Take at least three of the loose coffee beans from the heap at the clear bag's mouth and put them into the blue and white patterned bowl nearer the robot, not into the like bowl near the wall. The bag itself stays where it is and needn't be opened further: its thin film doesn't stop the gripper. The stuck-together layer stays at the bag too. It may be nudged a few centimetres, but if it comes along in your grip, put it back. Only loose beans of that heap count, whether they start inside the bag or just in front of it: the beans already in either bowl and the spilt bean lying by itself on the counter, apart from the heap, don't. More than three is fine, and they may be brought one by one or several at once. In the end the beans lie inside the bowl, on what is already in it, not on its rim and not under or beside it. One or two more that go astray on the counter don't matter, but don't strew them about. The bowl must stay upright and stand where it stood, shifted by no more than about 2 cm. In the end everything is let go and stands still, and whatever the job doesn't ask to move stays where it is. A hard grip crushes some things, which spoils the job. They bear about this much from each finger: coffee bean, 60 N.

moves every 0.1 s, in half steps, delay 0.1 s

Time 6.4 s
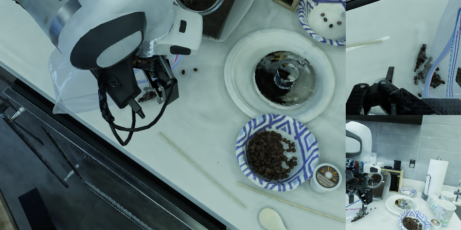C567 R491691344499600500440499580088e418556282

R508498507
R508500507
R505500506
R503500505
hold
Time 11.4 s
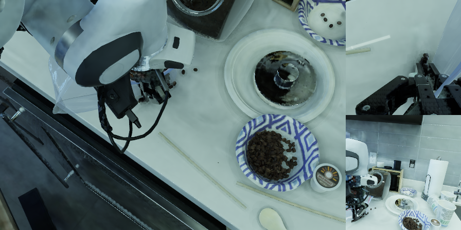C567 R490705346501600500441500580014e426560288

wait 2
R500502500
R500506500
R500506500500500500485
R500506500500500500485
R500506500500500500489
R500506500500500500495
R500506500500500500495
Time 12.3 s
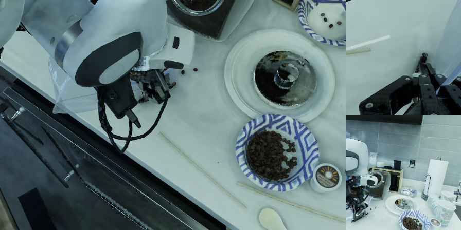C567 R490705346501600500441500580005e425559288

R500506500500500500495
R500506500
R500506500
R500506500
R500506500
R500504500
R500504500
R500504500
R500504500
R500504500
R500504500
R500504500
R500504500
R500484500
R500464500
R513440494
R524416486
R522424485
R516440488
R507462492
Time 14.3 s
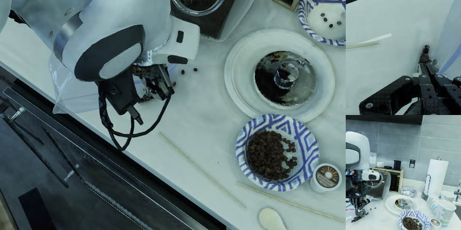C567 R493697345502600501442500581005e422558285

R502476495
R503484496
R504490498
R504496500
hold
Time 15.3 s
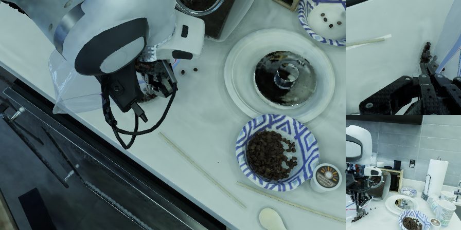C567 R493694344501600500440500580005e420557283

hold
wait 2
R519494488
R539486479
R561478465
R577474457
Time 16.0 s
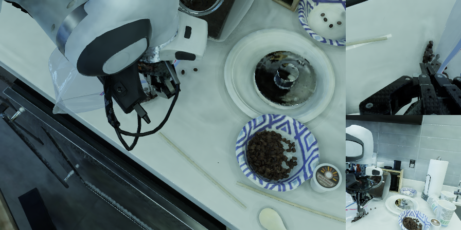C567 R496692342501600500441500580005e421557283

R575476458
R578480459
R579486461
R581490460
R586494457
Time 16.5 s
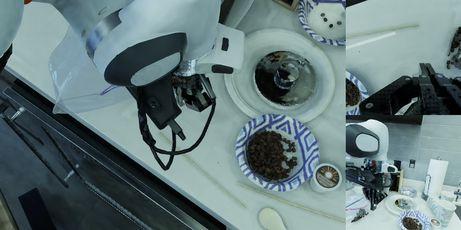C567 R510687333501600501441500581005e424558281

R590496456
R589498458
R590502457
R591506459
R591510459
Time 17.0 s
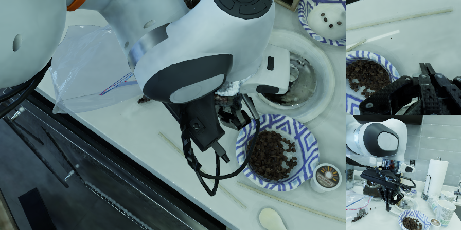C567 R525685324501600501441500581005e430560282

R591516459
R593524458
R584526463
R577534466
R569540472
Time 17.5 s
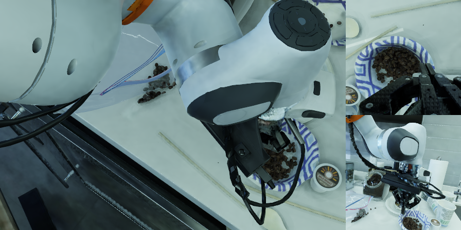C567 R540688316501600501441499581005e439564283

R560540477
R542530486
R533530490
R526530494
R524530495
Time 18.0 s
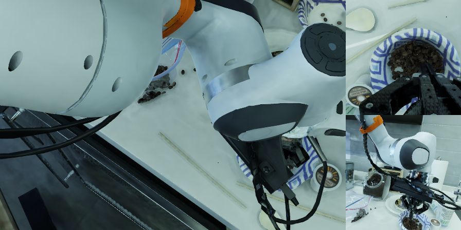C567 R546693312500600501441499581005e446568285

R524528495
R522526496
R521524496
R519524497
R519526497
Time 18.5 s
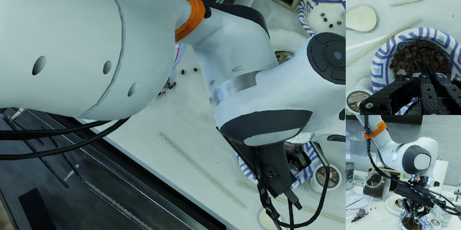C567 R547697312498600501441498581005e449570286

R519524497
R519518497499500494514
R518514500499500494513
R518510500499500494512
R518508500499500494500
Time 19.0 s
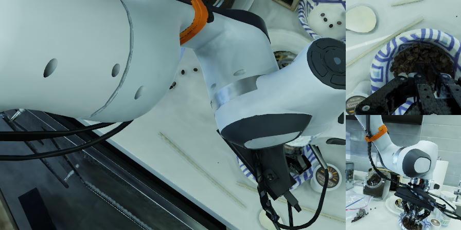C567 R547699311498600501441498581018e450571286

R518508500
R513508500
R509506500
R504504500
hold
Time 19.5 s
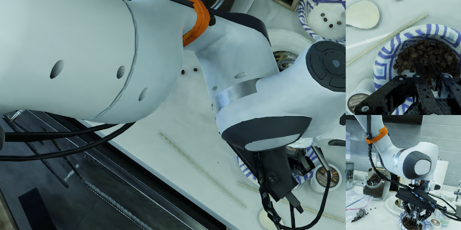C567 R549700311500600501441500581018e450572286

hold
hold
hold
hold
hold
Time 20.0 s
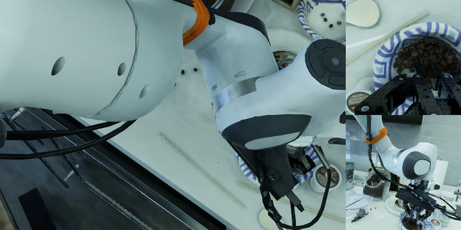C567 R550700311501600500441500581018e450571287

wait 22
R487470509
R474440520
R453432537501494502500
R433432549499492503500
R418444556498490501500
R433464540498492501500
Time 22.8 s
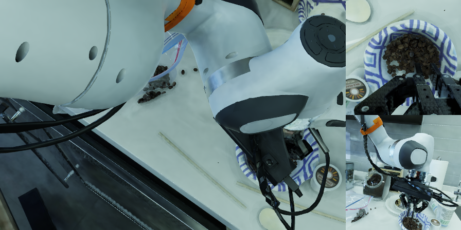C567 R544690318501600501437499578018e444568286

R430478539498494501500
R428486540496492502500
R423488547496492502500
R437490540497494499500
R435492544497494499500
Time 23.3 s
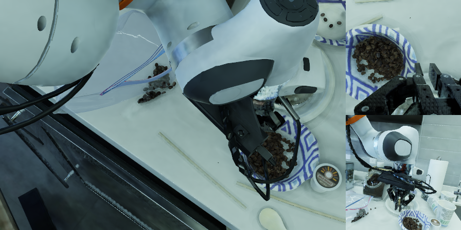C567 R532688328500600501431499573018e437563286

R433494545497492499500
R429498551499492498500
R444498541499494498500
R444502544498494496500
R443506546500494496500
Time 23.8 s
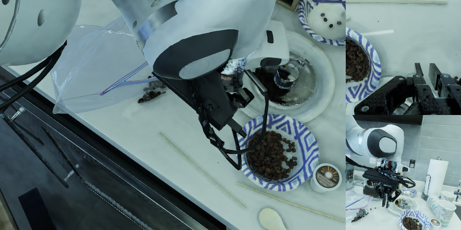C567 R520687337498600500427498568018e432561286

R435510554500492496500
R449508545500494496500
R447512546499494494500
R448516548499492494500
R440522554500490496500
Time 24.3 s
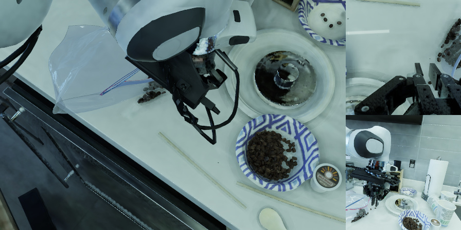C567 R509690346498600500422499563018e429560287

R455516540502494495500
R458522541502494495500
R462526537502492495500
R462530537500492496500
R472524529500494496500
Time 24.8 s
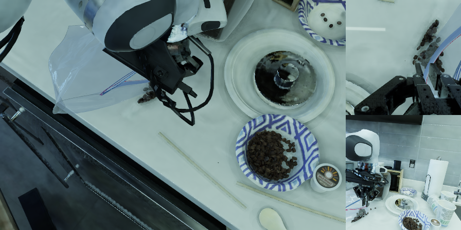C567 R499694353498600500417499556018e427560289

R482528527
R489530523
R493534521
R495534521
R496530520
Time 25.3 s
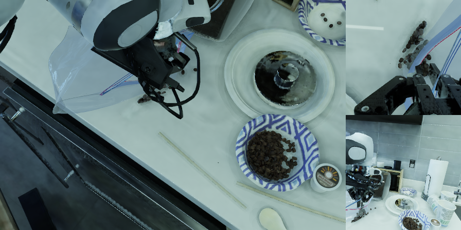C567 R494698356499600500416499554018e427561291

R500528518
R502526517
R503526514
R504528513
R506522513
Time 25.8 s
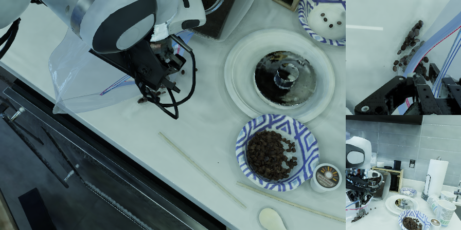C567 R493702357499600500416499554018e429562293

R506518513
R506512513
R506508513
R508508512
R508508512
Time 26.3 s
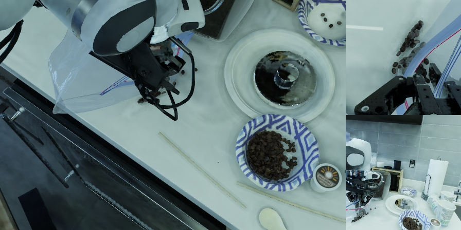C567 R493703357499600500416499554018e429562293

R505508511
R504506507
R504504504
R504500503
R505498502
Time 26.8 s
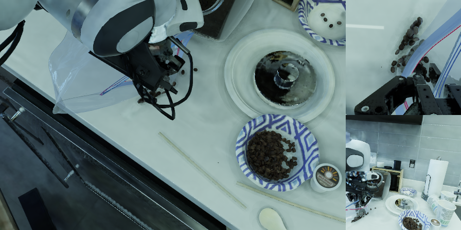C567 R493704358500600500417500556018e430563294

R505498502
hold
hold
hold
hold
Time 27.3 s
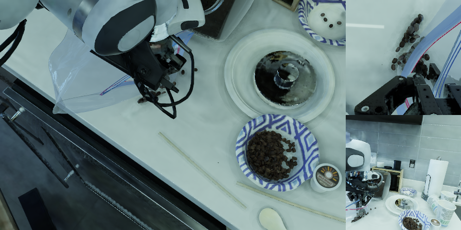C567 R494704359500600500417500556018e430563294

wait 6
R499504498
R497508499
R497512499
R497516499
R498518501
R501518502
R501522502
R501526502
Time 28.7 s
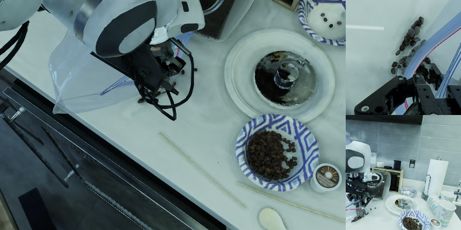C567 R493705358500600499417500556018e431563295

R500500500
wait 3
R500504500
R500506500
R500506500500500500482
R500506500500500500482
R499506498500500500485
R499506498500500500494
R499506498500500500494
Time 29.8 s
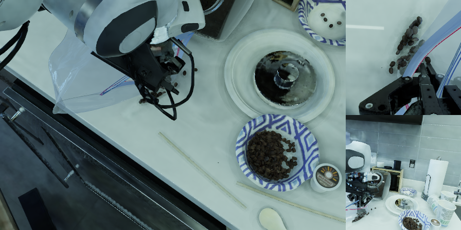C567 R494705359500600500417500556006e430563294

R499506498500500500494
R497506499
R497506499
R499506498
R499506498
R497506499
R497506499
R497506499
R499506498
R499506498
R497506499
R499506498
R497506499
R499484498
R499462498
R509436491
R520410481
R516416483
R508432485
R499454489
R494470492
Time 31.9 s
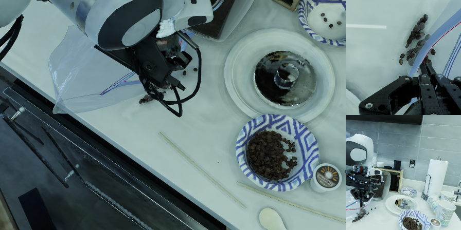C567 R497697357501600500418501557006e428561292

R492476493
R493476495
R494476496
R496480500
R496486502
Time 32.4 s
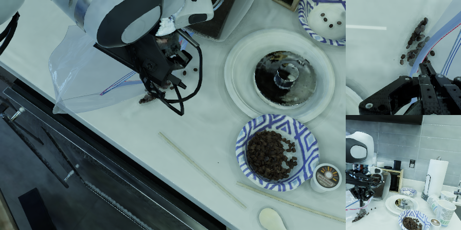C567 R497695356500600499417501555006e427560290

R496494504
R496502504
R496506502
R498506501
R500506500
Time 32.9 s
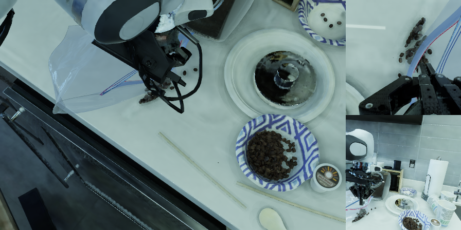C567 R496693356500600500417500555006e426560290

R500506500
R500506500
R500506500
R500504500
R503504501
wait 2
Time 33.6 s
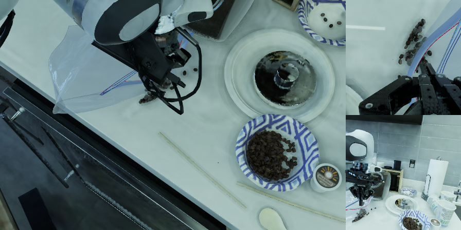C567 R496694356499600499417500556006e426560290

hold
R504500503
R504500503
R504500503
R521490489
R538482477
R558474460
R573470448
R567470447
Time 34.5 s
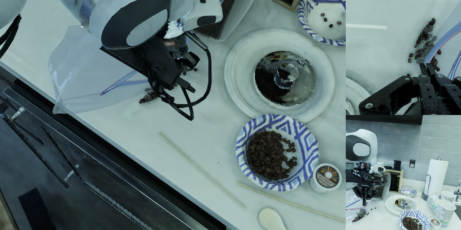C567 R503692352501600500417500555006e427560289

R566472445
R565474446
R566476445
R570480443
R574484443
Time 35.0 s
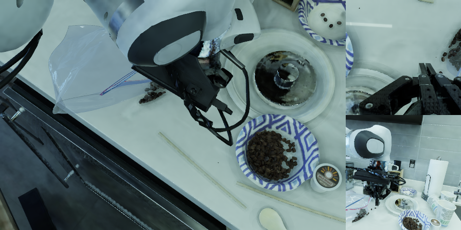C567 R516688341502600501417501556006e430560286

R574488443
R575494445
R577498444
R576502447
R576508447
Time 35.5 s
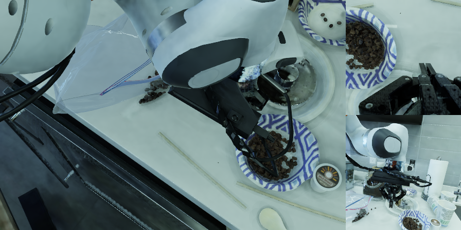C567 R530686329502600501417501556006e435562285

R576514447
R572516451
R565524456
R558530464
R548532472
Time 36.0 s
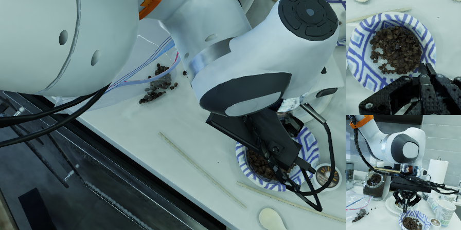C567 R543690319502600501417501556006e443566286

R534522483
R526522489
R519522493
R515522495
R514520493
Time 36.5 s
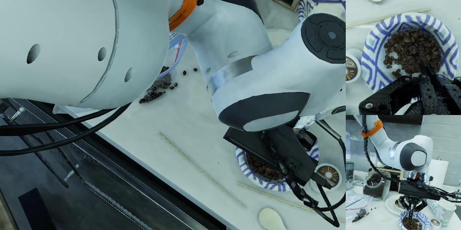C567 R547695316500600500417500556006e448570286

R515518495
R513516496
R513516498
R513518498
R512516501
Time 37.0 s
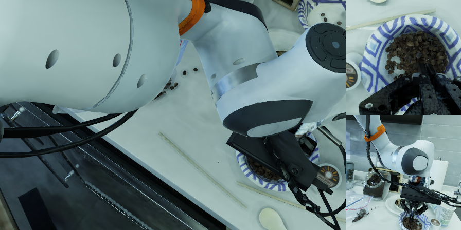C567 R548698315499600500417499556006e450572287

R512512501499500498514
R512506501499500498509
R512502501499500498508
R510498502
R509498500
